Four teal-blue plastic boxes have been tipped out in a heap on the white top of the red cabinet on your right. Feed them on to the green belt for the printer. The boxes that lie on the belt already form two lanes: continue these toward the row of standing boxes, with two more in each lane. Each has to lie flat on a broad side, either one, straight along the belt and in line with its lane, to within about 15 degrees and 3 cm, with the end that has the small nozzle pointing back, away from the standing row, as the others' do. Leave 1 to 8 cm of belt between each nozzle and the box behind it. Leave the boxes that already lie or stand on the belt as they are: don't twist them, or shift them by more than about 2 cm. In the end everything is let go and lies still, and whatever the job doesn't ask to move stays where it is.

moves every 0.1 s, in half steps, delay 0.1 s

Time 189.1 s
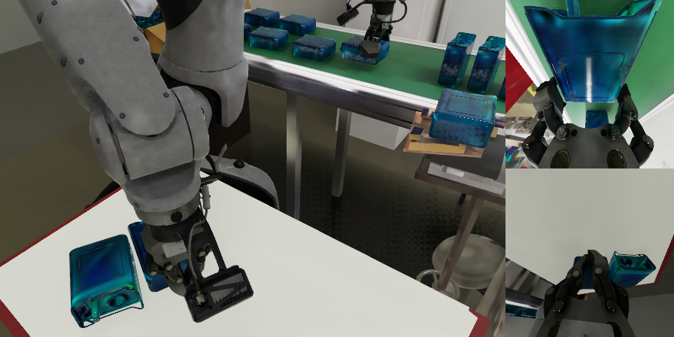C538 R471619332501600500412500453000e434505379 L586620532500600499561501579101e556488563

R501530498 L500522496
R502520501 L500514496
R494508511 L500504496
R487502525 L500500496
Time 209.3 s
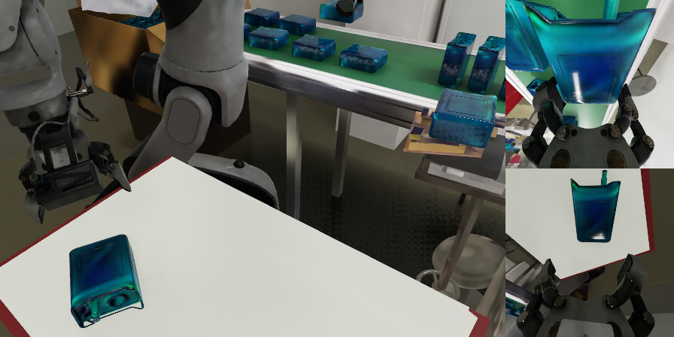C538 R434599353513598489408508462119e442471397 L578605590495600498559504581102e539474593

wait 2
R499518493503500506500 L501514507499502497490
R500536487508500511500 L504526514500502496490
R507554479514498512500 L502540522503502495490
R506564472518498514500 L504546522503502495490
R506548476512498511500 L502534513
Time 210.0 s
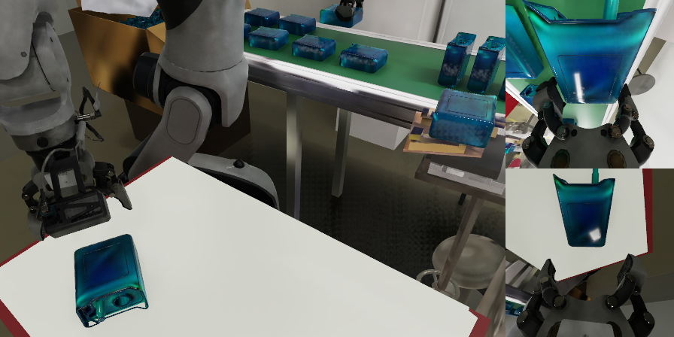C538 R433608348503600497408502462119e442477391 L578612594499600499561501579102e541478594

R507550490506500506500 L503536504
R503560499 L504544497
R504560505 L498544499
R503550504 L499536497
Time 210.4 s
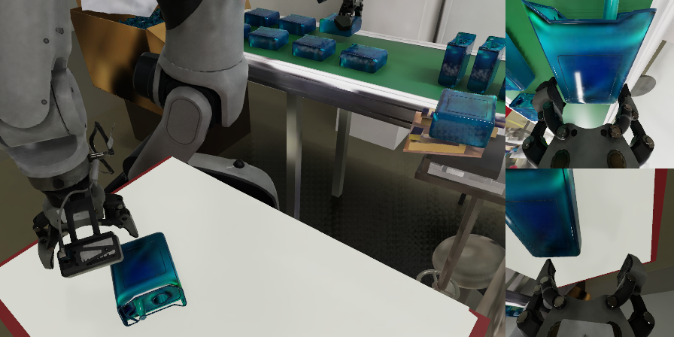C538 R434617347500600499408500462120e442485386 L578619594499600500561501580102e544483595

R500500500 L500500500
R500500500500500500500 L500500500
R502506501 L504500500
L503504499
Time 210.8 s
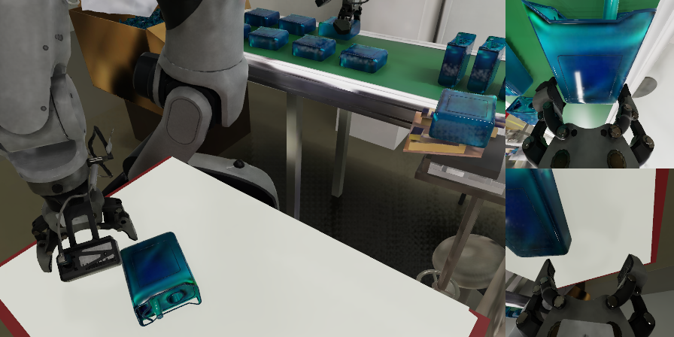C538 R433617346500600499408499462121e442486385 L578622595499600500561501580102e545485596

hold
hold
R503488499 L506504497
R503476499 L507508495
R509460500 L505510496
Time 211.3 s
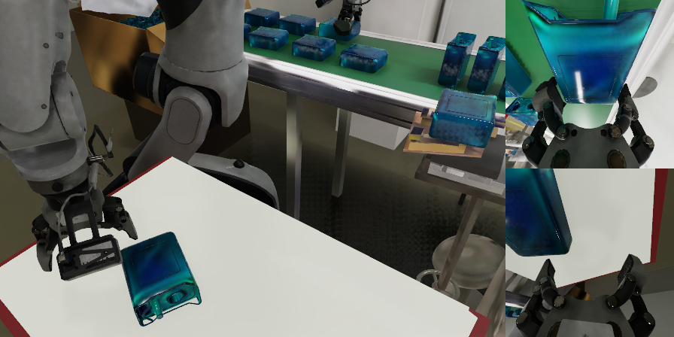C538 R433615346500600499408499461121e442484386 L578622594499600500561501579102e546486596

R515448501500498500500 L504510497501500498490
R523454499 L504506497
R531464496498496499500
R538476500 L501500498500500500520
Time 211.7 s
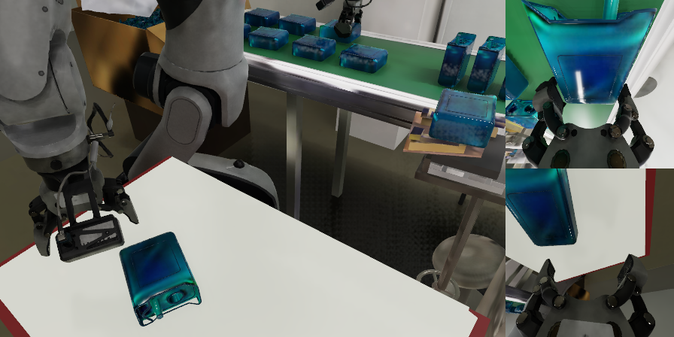C538 R437607347499600499408499460121e444478390 L579624594500600500561500579102e547487595

R540480501500498500500 L501498498500500500520e505496487
R542486502500498500500 L501498498500500500517e505496487
R542490502499496502500
R541496504 L496486503
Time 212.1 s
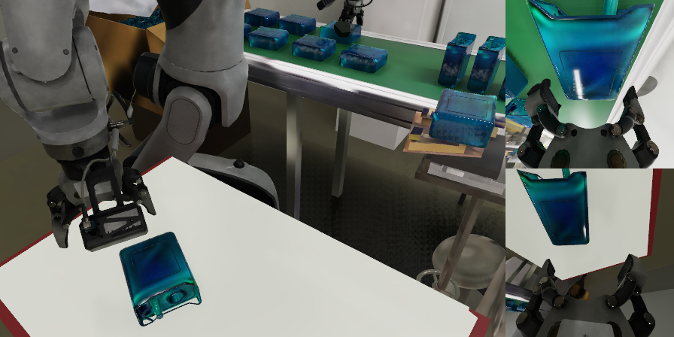C538 R445604347499600499409498458121e446476391 L579623594500600500561500579120e547486594

R543498505500496500500 L499470502
R538504505 L504448500
R532506504 L505442498
R523506503 L505448498
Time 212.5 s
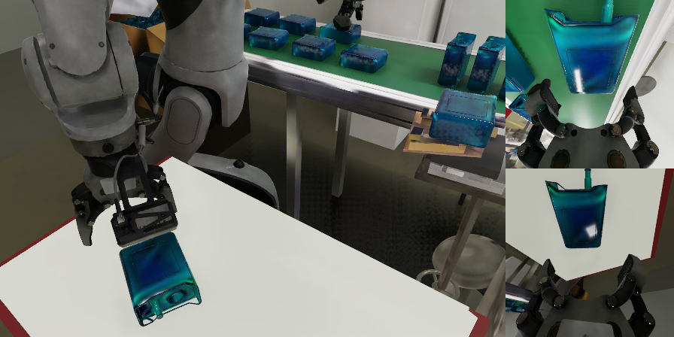C538 R452604347499600498410498456121e448476392 L578616594499600500561501579120e544481594

R514506503 L505456498
R508504502 L505464498
R504502500 L504470500
R504502500 L503476499
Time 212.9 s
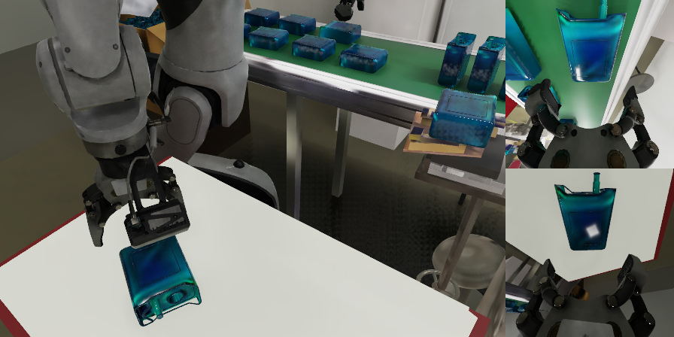C538 R454605348499600498410498456121e449476391 L579609594499600500561500579120e540476593

L503480499
L503482499
R502500501 L503484499
R502502501 L503486499
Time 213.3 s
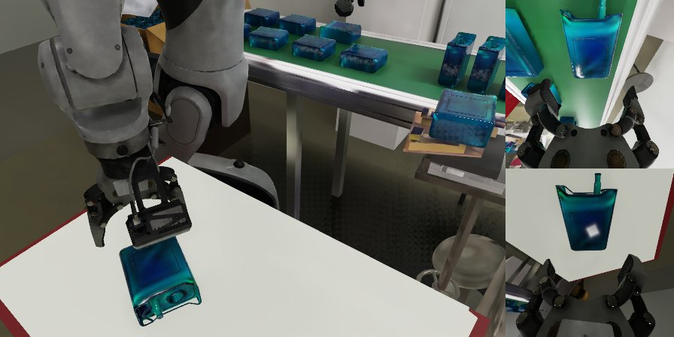C538 R454605348499600498410498456121e449476391 L579606594499600500561500579120e539474593

R503502499 L503486499
R502502501 L502486501
R503500499 L503490499
L503494499
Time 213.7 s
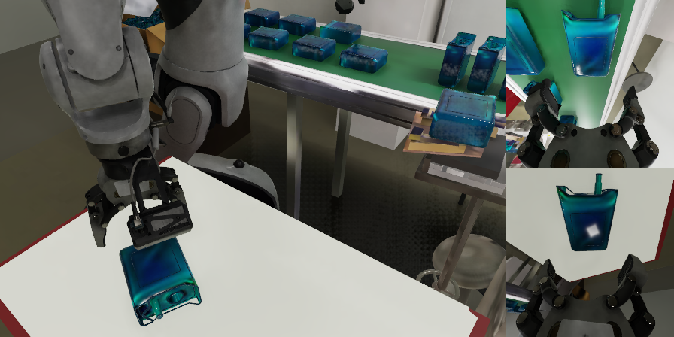C538 R455606348499600499410498456121e449477391 L579604594499600500561500579120e538473592

L501496498
L501496498
L503496499
hold
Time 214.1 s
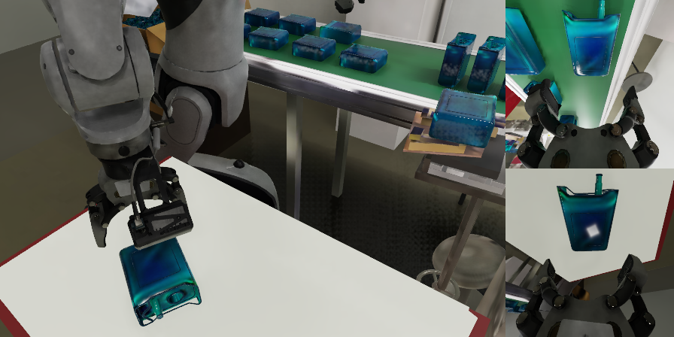C538 R455606348499600499410498456121e449477391 L579604594499600500561500579120e538472592

hold
hold
R498520499501498498500
R496540498502496496500
R495560502
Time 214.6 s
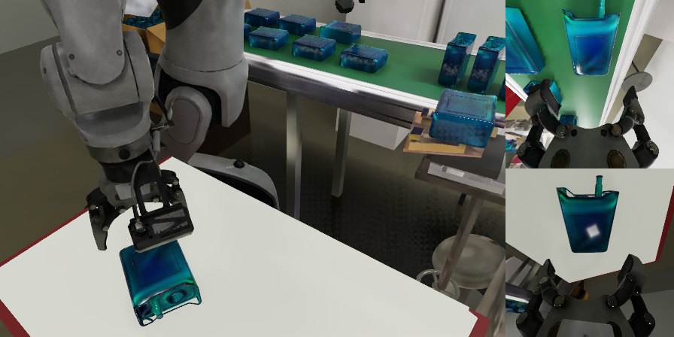C538 R455609347500600499411499455121e448480389 L579604594500600500561500579120e538472592

R496568503
R498562504
R500552504
R501534503
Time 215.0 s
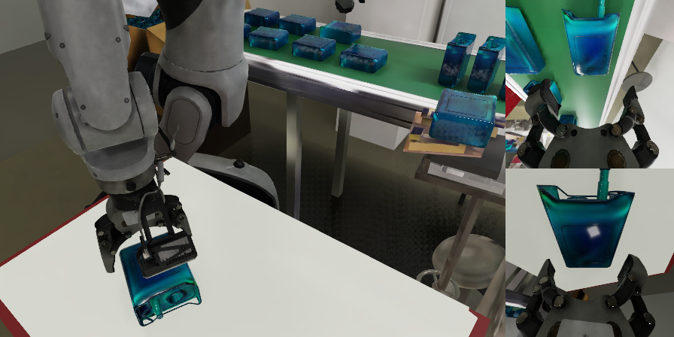C538 R454620347500600499411500455121e447487384 L579604594500600500561500579120e538472592

R501522503
R500510500501500498460
R498504499501500498460
R498500499500500500460
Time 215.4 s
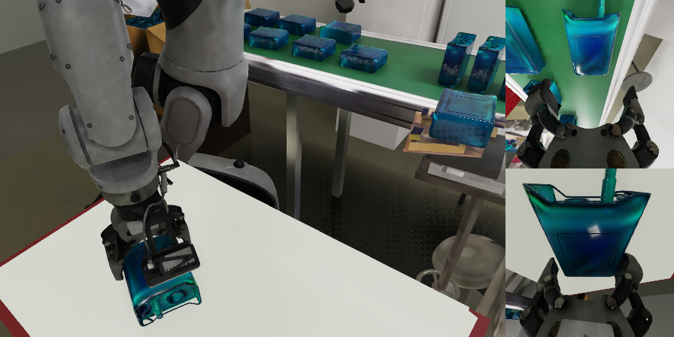C538 R455623347501600500411501455102e446490382 L579604594500600500561500579120e538472592

R499496502500500500460
R499496502500500500460
R500496500500500500460
R500486500
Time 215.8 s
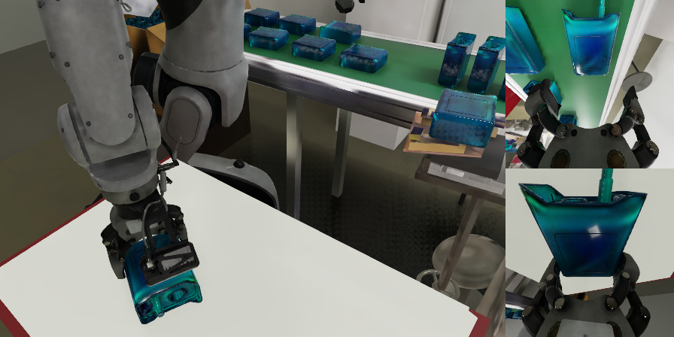C538 R454623348501600500411500455102e447489383 L579604594500600500561500579120e538472592

R500476500
R499458497
R499446497
R500436496
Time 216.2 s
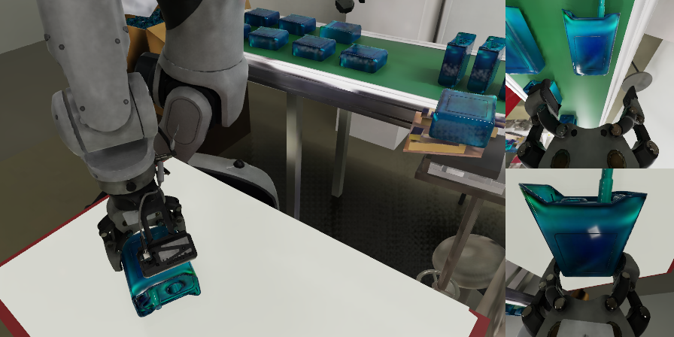C538 R454616348501600500411501455102e447484386 L579604594500600500561500579120e538472592

R501434498
R499460497
R499484497
hold
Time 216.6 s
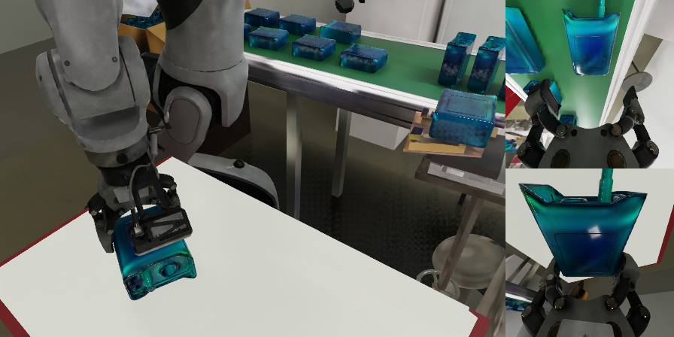C538 R454608348500600500411500455102e448478390 L579604594500600500561500579120e538472592

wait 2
R504490509504500497490 L498492492499500502500
R509480516507500495490 L495482484495498504500
R519472533511500492490 L489476462494496508500
R526468545516498491490 L485474447493496510500
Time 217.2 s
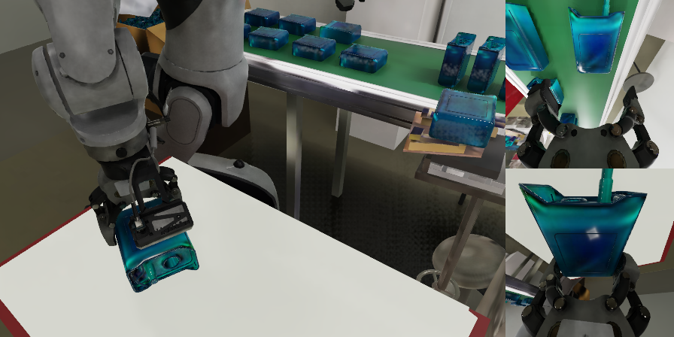C538 R456605351504600505411506455102e447476391 L578601591496600498559504581120e537470591

R530468555520498488490 L485474435491498513500
R531470553518500487490 L485476435491496513500
R532472555521500486490 L486478433491496513500
R532474558521500486490 L483478434490496515500
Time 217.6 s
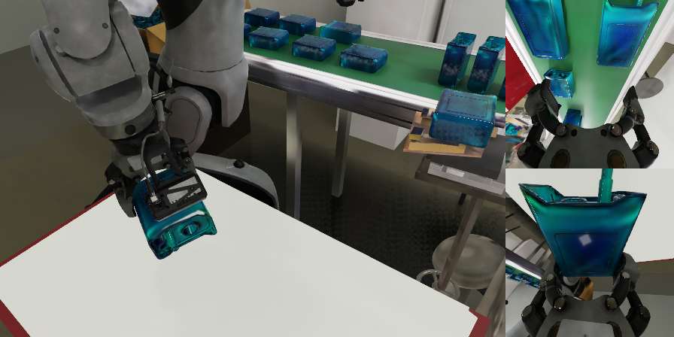C538 R463599363512597520412520457102e445473394 L574596578487599490555515582120e536468588

R533476556521500486490 L483480434490496515500
R532476558521498486490 L482482436490494515500
R532476558524498485490 L481484433489494517500
R532478558524500485490 L480484435489496517500
